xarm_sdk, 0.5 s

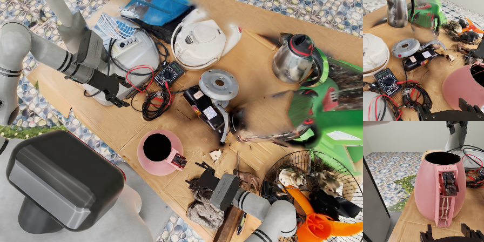R 213 -172 87, -6 77 -64, 100 7 0, 64. L 287 151 215, 23 -58 -78, -82 -55 17, 64. Camera 158 -155 960, 20 14 -97, 57 -83 0
right.set_servo_cartesian([212.8, -172.1, 86.5, -179.6, -50.2, 93.9])
right.set_gripper_position(850)
left.set_servo_cartesian([287.4, 150.5, 215.1, 167.5, -36.9, -48.3])
left.set_gripper_position(850)

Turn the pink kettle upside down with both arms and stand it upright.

left.set_servo_cartesian([267.0, -14.1, 235.1, 166.0, -32.3, -67.0])
